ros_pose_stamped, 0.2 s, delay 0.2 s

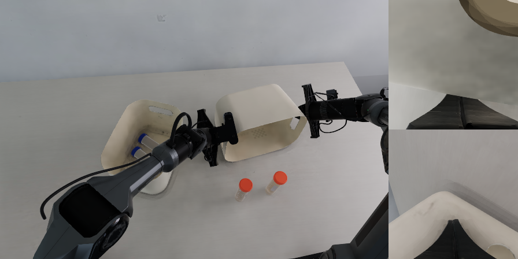R 446 -390 80, 51 49 -70, -77 -9 -63, 0. L 410 -132 69, 44 -43 -79, -88 -7 -46, 0. Camera 46 -1 733, 51 -9 -85, -18 -98 0
right_pose: {position: {x: 0.4461, y: -0.3903, z: 0.0797}, orientation: {x: -0.736, y: 0.557, z: -0.060, w: 0.380}}
right_gripper: {position: 0.0000}
left_pose: {position: {x: 0.4102, y: -0.1318, z: 0.0688}, orientation: {x: -0.652, y: 0.683, z: -0.327, w: 0.012}}
left_gripper: {position: 0.0000}

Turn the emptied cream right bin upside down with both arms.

right_pose: {position: {x: 0.4088, y: -0.3891, z: 0.0856}, orientation: {x: -0.718, y: 0.614, z: 0.001, w: 0.329}}
left_pose: {position: {x: 0.3848, y: -0.1472, z: 0.0857}, orientation: {x: -0.661, y: 0.687, z: -0.276, w: -0.122}}
